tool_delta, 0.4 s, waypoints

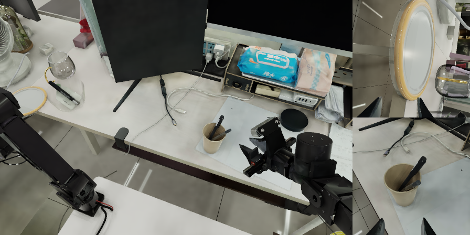R 195 558 349, -48 48 73, 83 0 55, 34. L -581 704 550, -19 42 89, 1 -90 43, 33. Camera 726, 0 78 62, 100 0 0

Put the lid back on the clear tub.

R500500500500500500499 L510485498482498488501
